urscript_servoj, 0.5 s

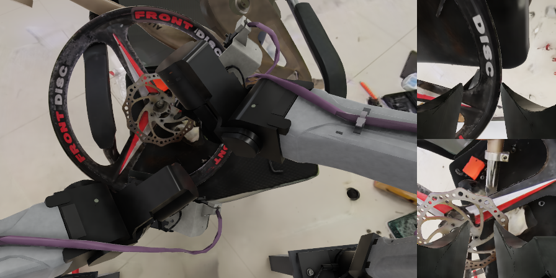R joints 51 96 71 -21 36 68, 339 -10 641, 81 6 -58, -29 -82 -49, 28. L joints -64 83 45 -32 -17 45, 187 101 535, 41 -15 -90, -87 24 -43, 46. Camera 57 3 1044, 42 -8 -90, -9 -99 5
servoj([0.8899, 1.6805, 1.2404, -0.3594, 0.6345, 1.1946]) # right
rq_move(172) # right
servoj([-1.1113, 1.4569, 0.7841, -0.5603, -0.3042, 0.7897]) # left
rq_move(120) # left

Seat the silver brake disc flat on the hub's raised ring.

rq_move(176) # right
servoj([-1.1070, 1.4622, 0.7595, -0.5597, -0.2902, 0.7921]) # left
rq_move(119) # left
